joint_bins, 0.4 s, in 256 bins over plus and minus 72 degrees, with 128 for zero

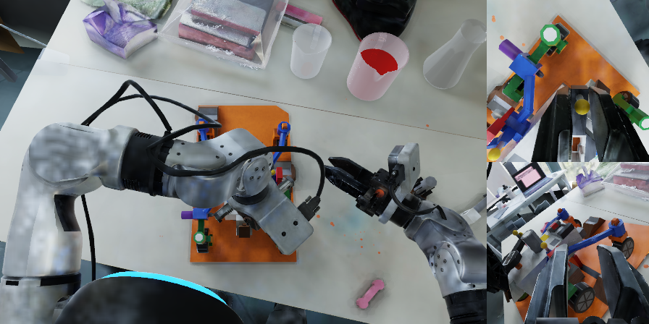R joints -20 -73 21 0 85 17 52, 306 -146 162, 49 86 -13, 75 -49 -45, 20. L joints -108 30 -80 -11 -40 47 -65, 210 -51 137, -16 -19 -97, -75 66 -1, 12. Camera 83 -44 682, 37 6 -93, 16 -99 0

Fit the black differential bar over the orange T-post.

128 128 128 128 128 128 128 67 130 127 127 128 129 128 130 0
